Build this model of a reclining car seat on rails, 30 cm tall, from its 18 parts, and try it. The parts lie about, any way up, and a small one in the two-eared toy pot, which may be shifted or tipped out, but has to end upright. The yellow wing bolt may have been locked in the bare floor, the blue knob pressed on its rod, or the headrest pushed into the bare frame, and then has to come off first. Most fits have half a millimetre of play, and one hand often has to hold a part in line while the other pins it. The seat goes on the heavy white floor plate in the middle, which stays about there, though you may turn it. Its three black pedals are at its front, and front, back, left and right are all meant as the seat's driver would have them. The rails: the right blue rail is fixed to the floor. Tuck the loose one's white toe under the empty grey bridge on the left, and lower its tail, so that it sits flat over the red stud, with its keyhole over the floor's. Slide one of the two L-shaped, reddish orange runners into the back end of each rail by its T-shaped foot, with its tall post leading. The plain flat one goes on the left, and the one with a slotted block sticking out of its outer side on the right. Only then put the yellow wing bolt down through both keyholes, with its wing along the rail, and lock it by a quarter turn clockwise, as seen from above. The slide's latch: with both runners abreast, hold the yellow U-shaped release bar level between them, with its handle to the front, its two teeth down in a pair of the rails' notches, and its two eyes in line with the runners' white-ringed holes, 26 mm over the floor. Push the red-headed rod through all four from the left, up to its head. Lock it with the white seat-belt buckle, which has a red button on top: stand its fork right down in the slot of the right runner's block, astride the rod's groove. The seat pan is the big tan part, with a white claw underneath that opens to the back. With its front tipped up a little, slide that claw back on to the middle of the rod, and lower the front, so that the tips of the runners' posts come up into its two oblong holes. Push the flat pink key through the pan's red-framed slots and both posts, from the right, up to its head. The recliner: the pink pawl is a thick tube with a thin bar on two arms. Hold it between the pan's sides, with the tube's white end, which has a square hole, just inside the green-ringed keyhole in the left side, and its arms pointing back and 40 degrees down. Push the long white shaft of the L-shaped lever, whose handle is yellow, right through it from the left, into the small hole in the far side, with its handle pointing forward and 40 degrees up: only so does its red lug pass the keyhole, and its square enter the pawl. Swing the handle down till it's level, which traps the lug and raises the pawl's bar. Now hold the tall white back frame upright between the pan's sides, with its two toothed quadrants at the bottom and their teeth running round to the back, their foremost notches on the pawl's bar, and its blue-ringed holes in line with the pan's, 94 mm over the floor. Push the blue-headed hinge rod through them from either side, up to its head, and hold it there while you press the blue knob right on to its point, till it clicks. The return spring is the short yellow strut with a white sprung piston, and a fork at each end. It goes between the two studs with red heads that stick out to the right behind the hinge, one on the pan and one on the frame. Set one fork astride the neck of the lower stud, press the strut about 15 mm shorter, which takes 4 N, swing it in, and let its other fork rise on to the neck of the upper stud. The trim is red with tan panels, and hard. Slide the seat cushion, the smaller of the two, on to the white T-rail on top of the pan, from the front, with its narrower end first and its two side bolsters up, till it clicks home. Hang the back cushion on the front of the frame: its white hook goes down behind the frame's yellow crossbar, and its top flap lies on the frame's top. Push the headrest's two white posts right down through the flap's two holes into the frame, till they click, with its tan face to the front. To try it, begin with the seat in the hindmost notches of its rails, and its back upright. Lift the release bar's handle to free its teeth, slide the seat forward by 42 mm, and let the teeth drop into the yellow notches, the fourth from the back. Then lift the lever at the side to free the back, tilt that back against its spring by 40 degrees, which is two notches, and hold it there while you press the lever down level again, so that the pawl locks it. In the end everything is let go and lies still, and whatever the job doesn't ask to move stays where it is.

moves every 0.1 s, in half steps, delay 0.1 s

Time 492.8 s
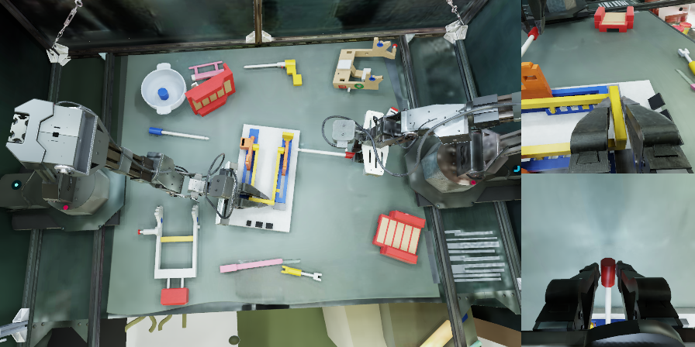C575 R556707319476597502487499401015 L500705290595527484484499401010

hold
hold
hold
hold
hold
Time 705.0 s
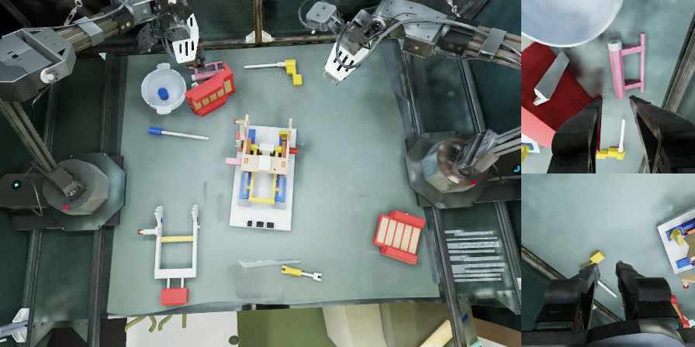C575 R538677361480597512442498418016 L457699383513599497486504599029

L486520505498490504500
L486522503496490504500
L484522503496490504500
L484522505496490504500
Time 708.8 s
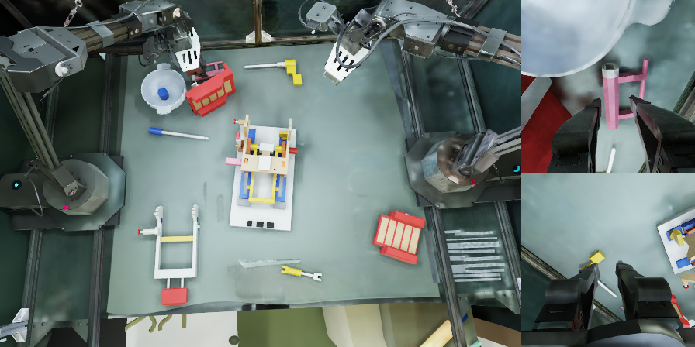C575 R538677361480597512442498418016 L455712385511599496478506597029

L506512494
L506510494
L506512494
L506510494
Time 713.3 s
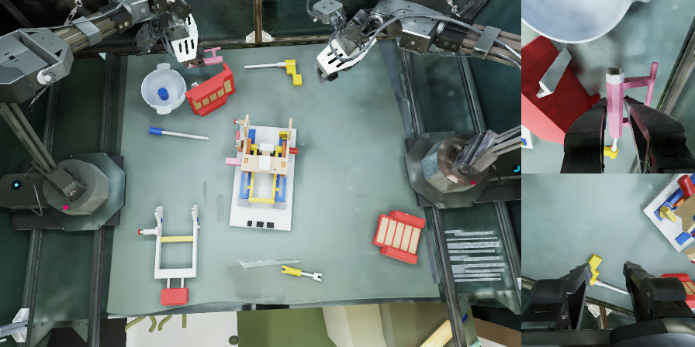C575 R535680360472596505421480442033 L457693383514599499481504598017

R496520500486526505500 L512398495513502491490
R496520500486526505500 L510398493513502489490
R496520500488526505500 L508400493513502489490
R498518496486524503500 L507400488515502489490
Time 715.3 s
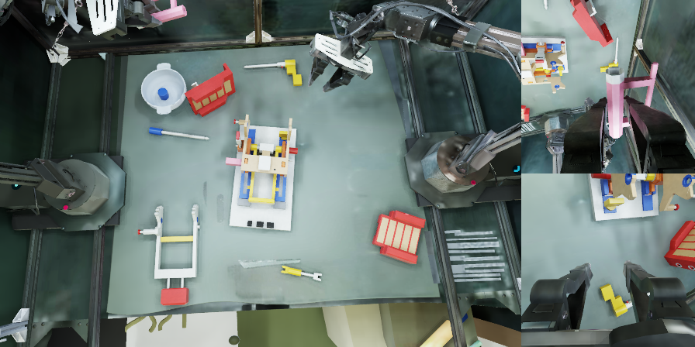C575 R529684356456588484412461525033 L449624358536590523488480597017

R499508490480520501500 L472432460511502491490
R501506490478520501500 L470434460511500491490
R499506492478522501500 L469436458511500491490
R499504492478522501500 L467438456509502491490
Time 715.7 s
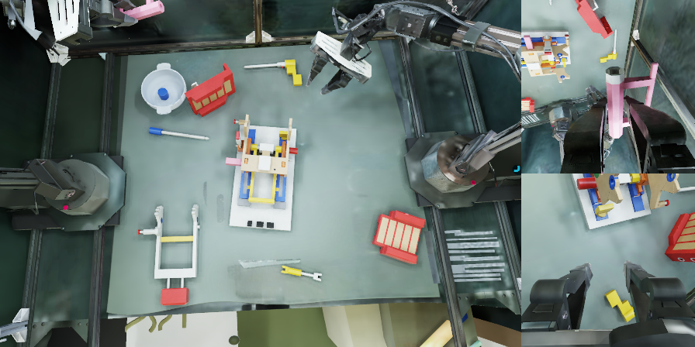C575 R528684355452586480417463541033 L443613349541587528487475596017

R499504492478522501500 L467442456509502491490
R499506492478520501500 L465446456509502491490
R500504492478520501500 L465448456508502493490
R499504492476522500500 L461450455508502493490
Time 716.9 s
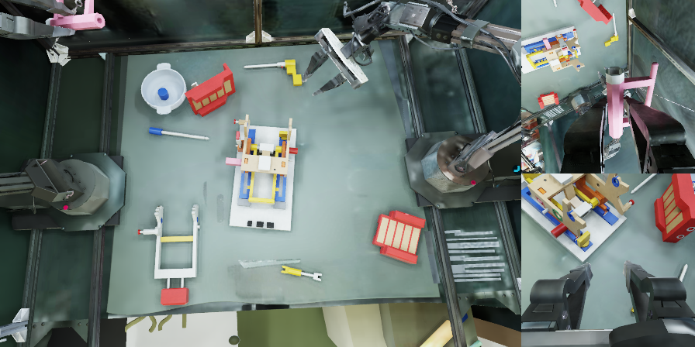C575 R523681355437572472448488585033 L434600335547583531511460591017

R496496500468528502500 L559540554509532521490
R496498500472524500500 L551538549507526516490
R498498498476518500500 L542530541505520512490
R500502496484510501500 L528518530503512508490
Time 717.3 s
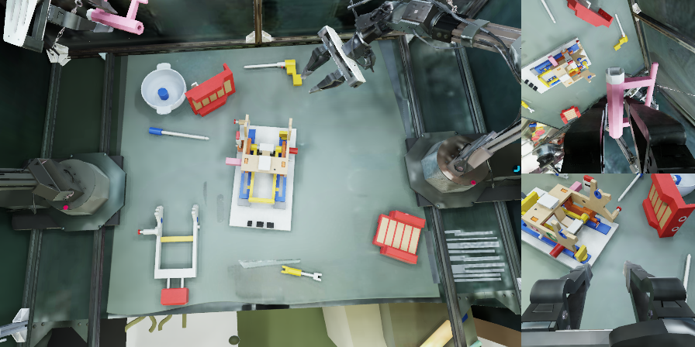C575 R522680356432567471462502593033 L443607342543587526533459585017

R500502496486508501500 L524514526504510506490
R500504496484510499500 L522514525504510506490
R500504496484510499500 L522516525504510506490
R502504496488508499500 L519512523504508504490
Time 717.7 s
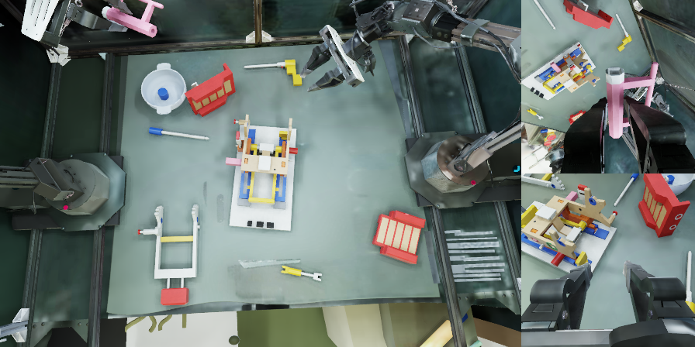C575 R521679357430565471467508594033 L445610344541588524540459582017

R502506496488506499500 L519510521504508504490
R502504496488506499500 L517510521504508504490
R502502496490506499500 L517510521504508504490
R502504494488506499500 L517510521504506504490
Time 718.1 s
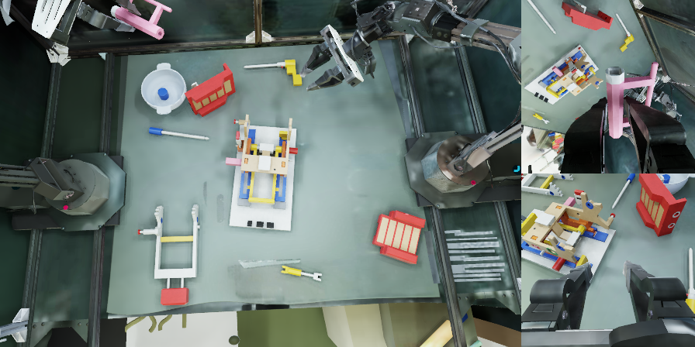C575 R521679357428563470471512595033 L447612346540589523546459579017

R502506494492504500500 L515504519
R502506496494502500500 L511502517
R502506494 L507500512
R504506494 L507498510
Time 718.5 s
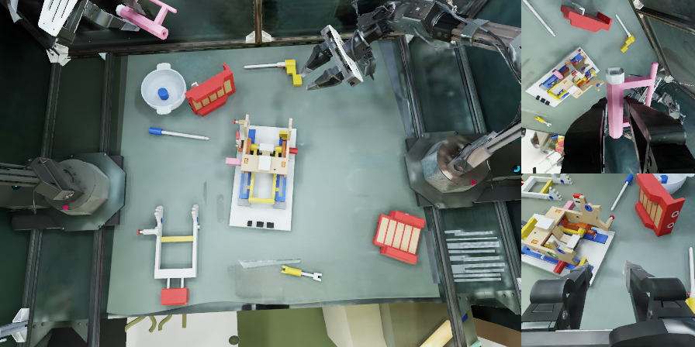C575 R521679357428562470472513595033 L448613347539589523547459578017

R502506494 L505498510
R502506494 L505498512
R504506496 L507500510
R504506494 L507500510
R504506496 L505498510
R502506494 L505498512
R502506494 L507498510
R502506494 L507498510
R502504494 L505500512
R502506494 L507500510
R502504494 L507500510
R504504496 L507500510
R500500500486510499500 L525520524504514506490
R496494504474520500500 L540540537507528512490
R495494510466526502500 L547556543507536518490
R495492512464528504500 L547558543507536518490
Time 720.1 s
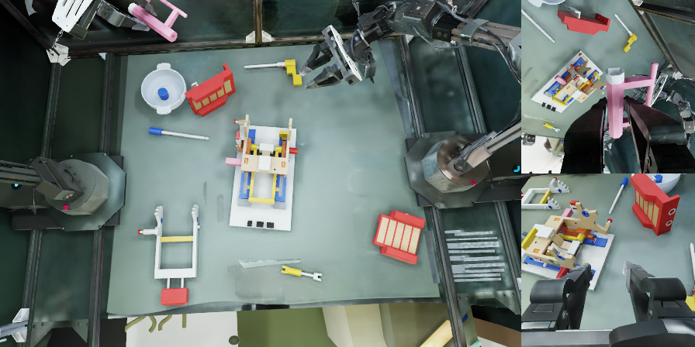C575 R520678358424558471482525595033 L453619351536591520561461569017

R498494506476518502500 L532536528503522510490
R498494508478518503500 L532538528505522510490
R498494508472520502500 L536544530507530512490
R500496508476516502500 L529536524503524508490
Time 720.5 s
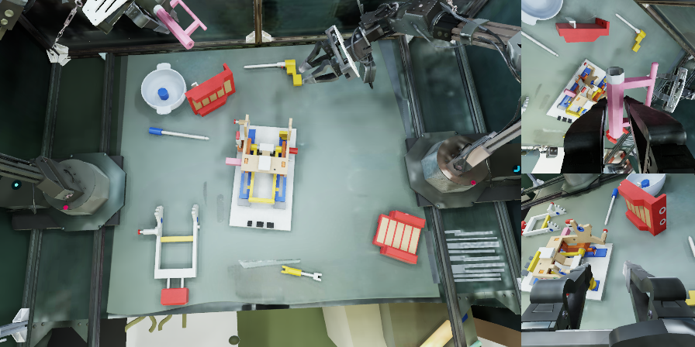C575 R519676360420553472494539592033 L459627356531594516575466556017

R499494510476518502500 L531538522503524508490
R499494510470522504500 L536546526505530510490
R500496508476516502500 L529538522503524508490
R499494510476516502500 L529540522503526508490
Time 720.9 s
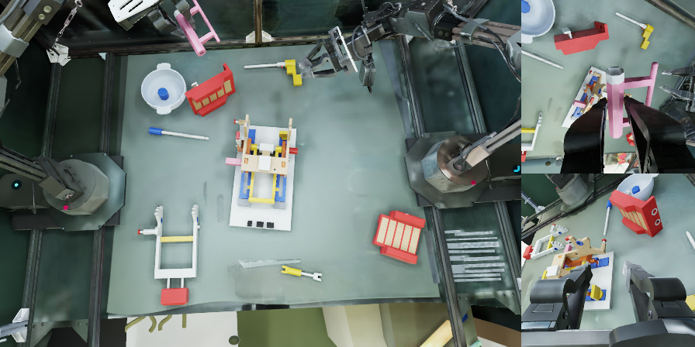C575 R519674363416548475503551586033 L464636360526596512586471543017

R499494512472518504500 L533550522503532510490
R499494510478514503500 L527538518503524508490
R500498506482510503500 L529542518503524508490
R502498504484510503500 L531550520503532508490
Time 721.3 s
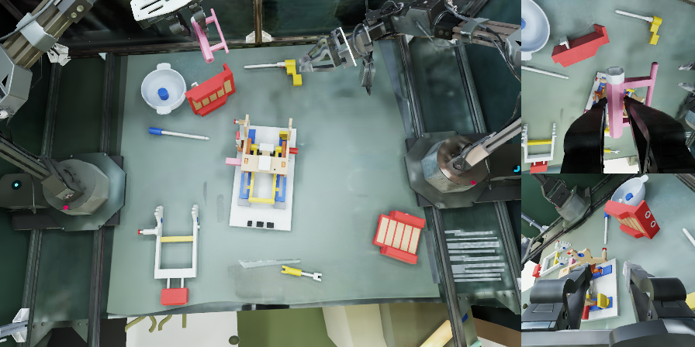C575 R518673365413543477509560579033 L468644363522597509593476528017

R502500500488506501500 L525538518504524506490
R502502498492504500500 L525540518504526506490
L529548518504532506490
L523538513504524506490
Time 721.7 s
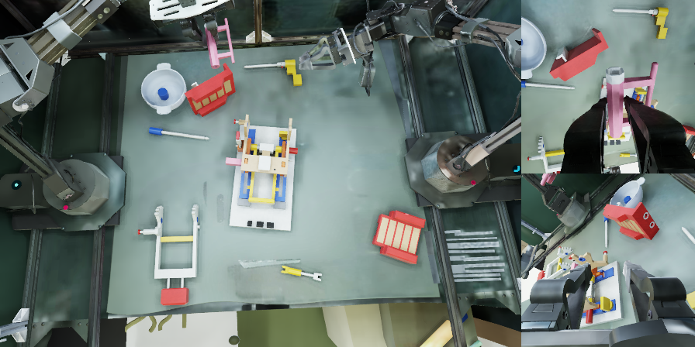C575 R518673366412542478511563577033 L472654366517598505598482510017

L523542513502526506490
L525552516502532506490
L521542513502524504490
L521542513502526504490
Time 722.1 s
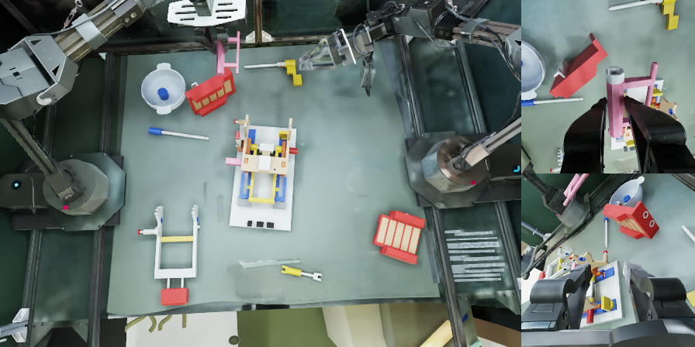C575 R518673365412542478511564576033 L475664368513599502599487494017

L523552513502532506490
L519540511502524504490
L519542509502526504490
L521552511502532504490
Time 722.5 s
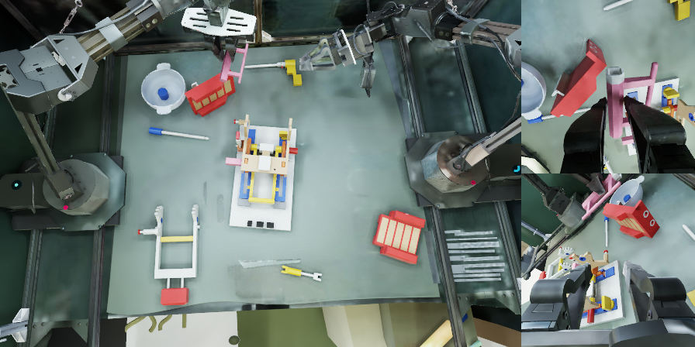C575 R519673365412542477511565575033 L477674369508600499597492477017

L519540509502526504490
L524532507504526500490
L528528504504534498490
L538516498506540492490
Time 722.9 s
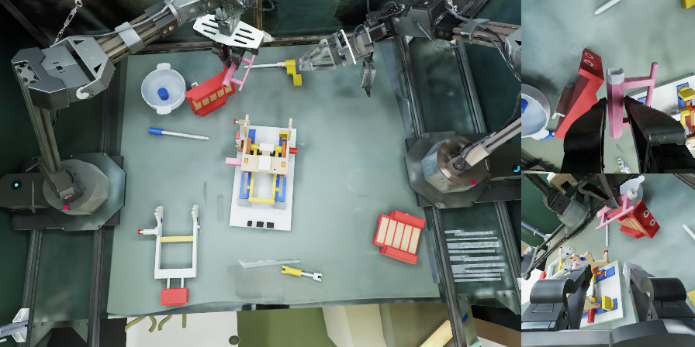C575 R519673365412542477511565575033 L480683370505600497591495459017

L544500495511540487490
L549486491513540483490
L551482489513540483490
L549480487513540485490
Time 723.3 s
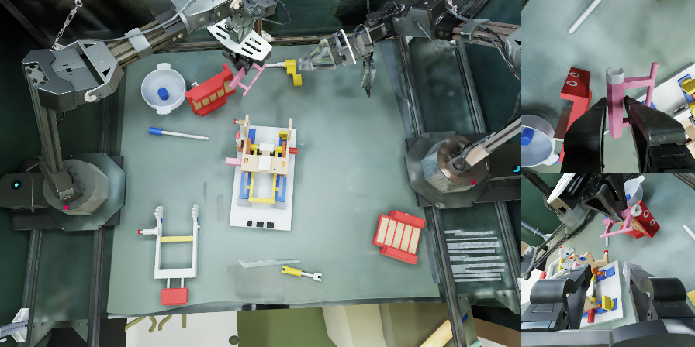C575 R519673365412542477511565575033 L487685369511599500577492437017

L549480487513540485490
L551478485513540483490
L553474485515540483490
L551474485515538483490
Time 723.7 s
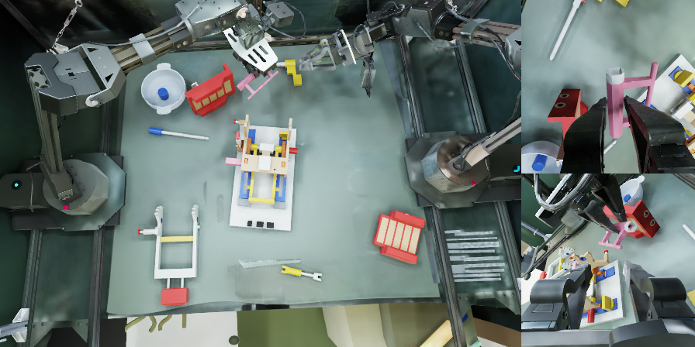C575 R519673365412542477511565575033 L494684366518598503558492419017

L547474485515534483490
L537476488511524487490
L529474492511520489490
L527474492509518489490
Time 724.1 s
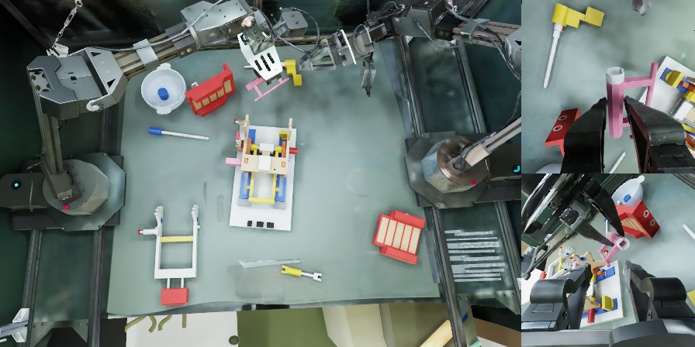C575 R519673365412542477511565575033 L500683364524597505542495410017

L527474492509518489490
L523474491509516491490
L520474493507512490490
L520474493507512490490
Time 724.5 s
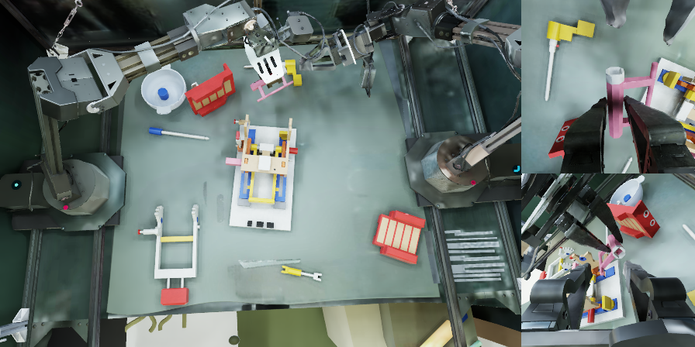C575 R519673365412542477511565575033 L503683363527596506533497406017

L520472493509512491490
L518474493506510492490
L514474495504506492490
L510476499504504492490
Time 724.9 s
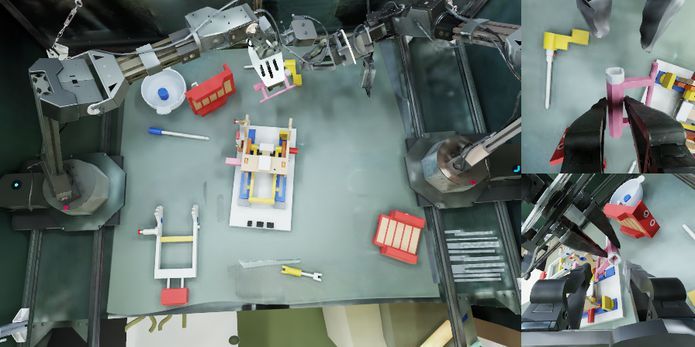C575 R519673365412542477511565575033 L505682362529596506528498404017

L508476502502502492490
L506474502502500494490
L504476500
L506476500502500494490
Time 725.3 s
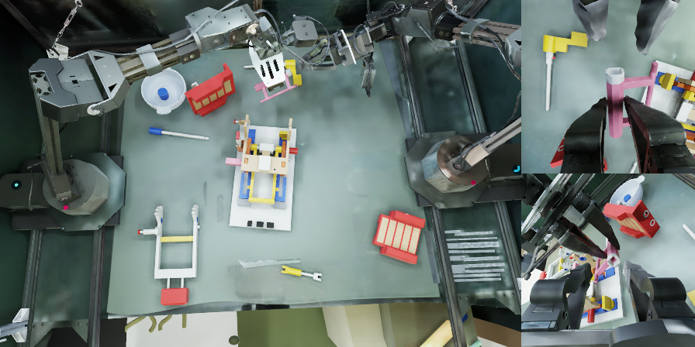C575 R519673365412542477511565575033 L505682362529595506527498404017

L506476500502500494490
L506476500502500494490
L506474500502500494490
L504476502502500494490
L506474502504500494490
L506476502504500494490
L506476502502500494490
L506476498502500494490
L506476500502500494490
L506476500502500494490
L506476500502500494490
L506476500502500494490
L506478502502500494490
L506476500502500494490
L506476500502500494490
L506476500502500494490
L506474502502500494490
L506476502502500494490
L506476500502500494490
L506476502502500494490
L506476502502500494490
L506476500502500494490
L506476500502500494490
L506476500502500494490
L506476500502500494490
L506476500502500494490
L506476502502500494490
L506478500502500494490
L506476500502500494490
L506478500502500494490
L506478500502500494490
L506478502502500494490
L506476500502500494490
R496502500 L506476500502500494490
R492502500 L504478502
R486508499 L506476500502500494490
R482510497498500502500 L504478502
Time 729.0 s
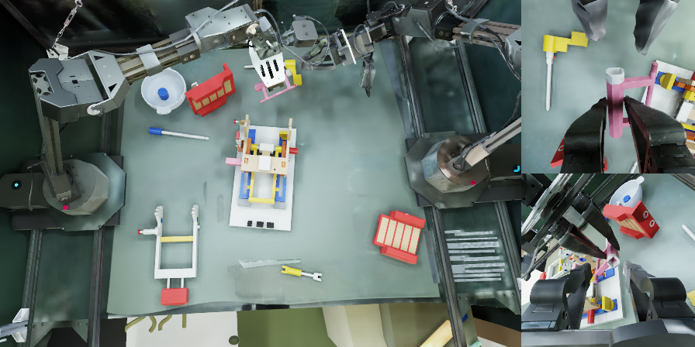C575 R518673366412542478512565575033 L505682362529595507527498404017

R484510497 L506478500
R484510497 L504478502
R482510497 L504478500
R482512497 L506478500
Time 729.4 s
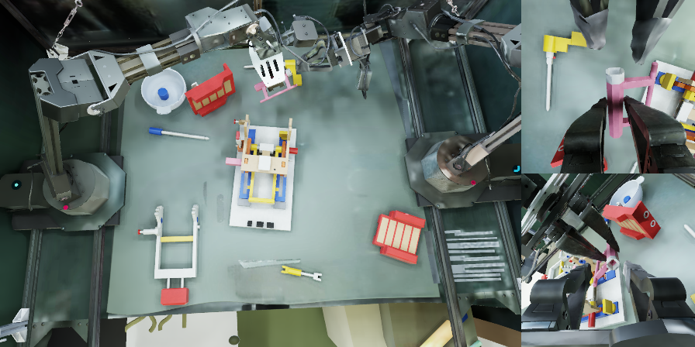C575 R516675365411541478512566574033 L505682362529595507527498404017

R482508497 L504476500
R484508499 L506478500
R488504499 L506478500
R490502501 L504476500
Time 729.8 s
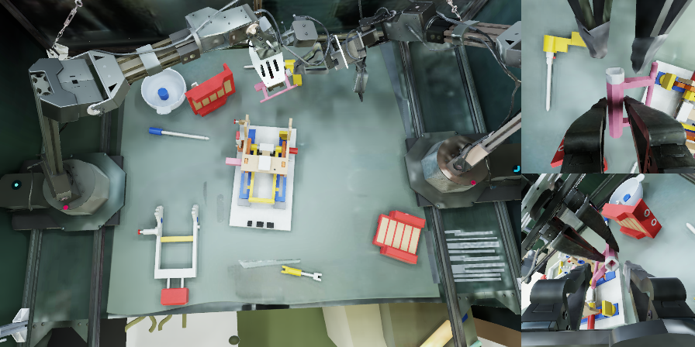C575 R515676364412541478512567574033 L505682362529595507527498404017

R492500501 L504476502502500494490
R492500501 L504476502502500494490
R492500501 L504478500
R492500500 L506478500
R492500501 L506478500
R492500500 L504478500
R492500501 L504478500
R492500501 L504478502
R492500501 L504478500
R492502501 L504480502
R494502502 L504478502
R496500500 L504478502
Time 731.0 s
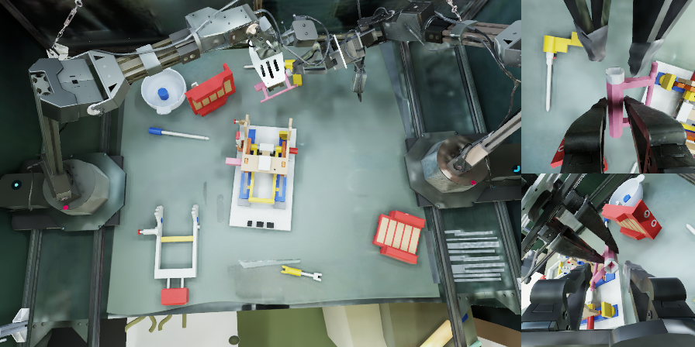C575 R514676365412541478512566574033 L506682362529595507527498404017

R496500500 L504478500
R496500500 L504478502
R496500500 L504482502
R496500500 L504484500
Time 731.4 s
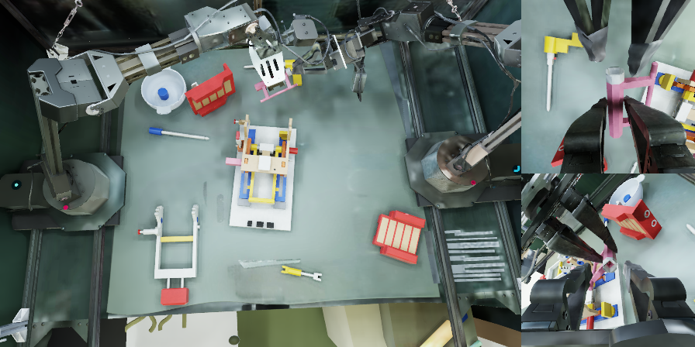C575 R514676365412541478512566574033 L506682362530595507527498404017

R496500500 L504484500
R496500500 L502484500
R496500500 L504484500
R496500500 L502484500
R496500500 L502484502
R496498500 L504486500
R496500500 L504486500
R496500500 L502486500
R494500500 L504484500
R496500498 L502486502
R496500500 L502488500
R496498500 L502488498
R496500500 L502488498
R494500500 L502486498
R490500499 L502486500
R486504497 L502486498
R482506499 L502486500
R482506499 L502488500
R482504499500500500500 L502488500
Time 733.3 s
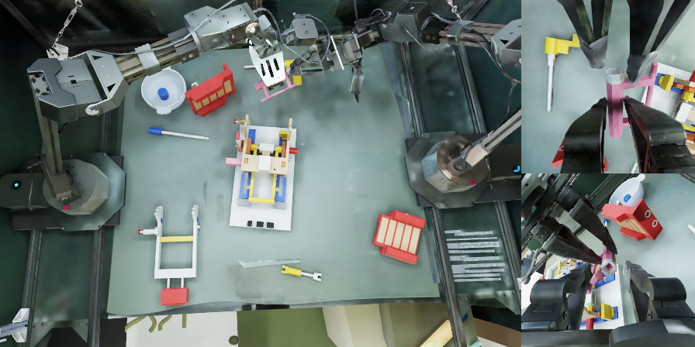C575 R512677364412541477512566574033 L506681362530595507527499404017

R484502499 L502486500
R486502497 L502488500
R490502499 L502486498
R492500500 L502488500
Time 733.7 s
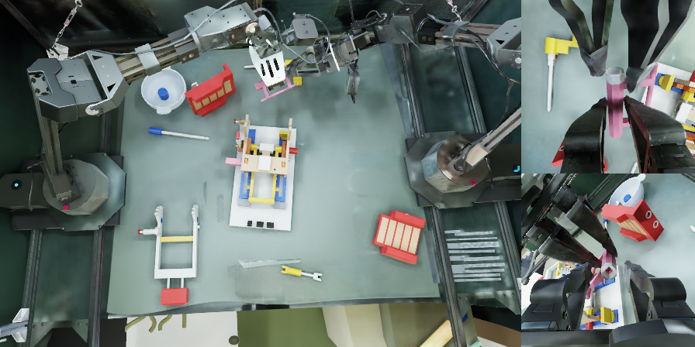C575 R511678364412541478512566574033 L506681362530595507527499404017

R494498502 L502488498
R494498500 L502488500
R496500502 L500488500
R496498502 L502488500
R496498502 L502488498
R496500502 L500488500
R496498502 L502488498
L502488498
L502486500
L502488498
R496498500 L502488498
L500488500
L502486498
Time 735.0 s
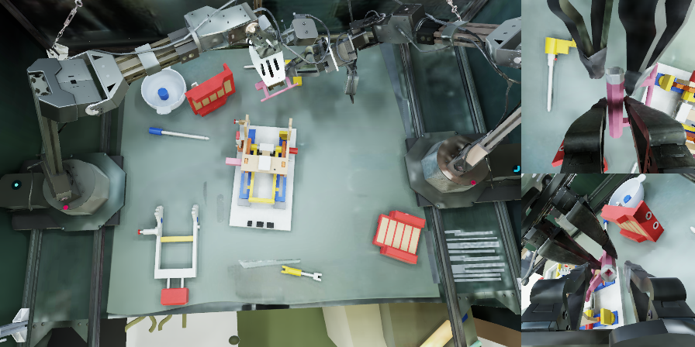C575 R510678364412541478512566574033 L506681362530595507527499404017

L502486500
L502486498
R498502498500500500466 L502488498
R498500498500498500466 L500488500
R500500500500500500481 L502488500
R500500498500500500483 L502486500
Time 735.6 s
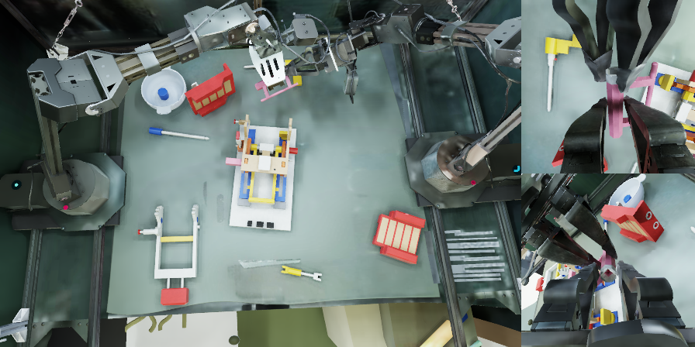C575 R510678364412541478512566574018 L506681362530595507527499404017

R500500498500500500483 L502488500
R500500500500500500483 L502488498
R500498500 L502486500
L502486500
L502488500
L502490500
L502490498
L502486500
L502488500
L502488500
L502488500
L502490498
L502488498
L504486500
L504486500
L502488498502500498522
L502488498502500498522
L502488500500500498517
L502488498
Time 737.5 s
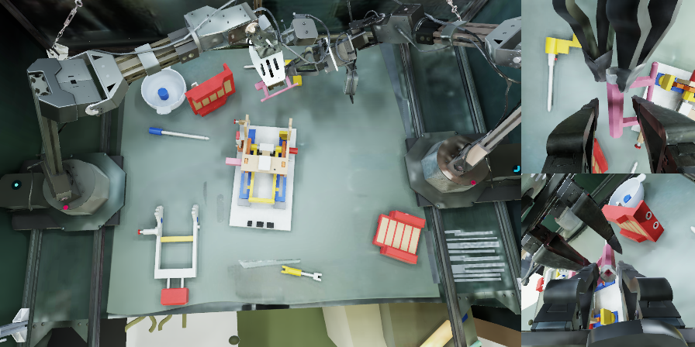C575 R510678364412541478512566574017 L506681362530595507527499404037

L502488500
L502490498
L502490498
L502490500
L502490500
L502490500
L502488500
R500500500518490503490 L502490500502500494500
R500500498536482508490 L502492500502500492500
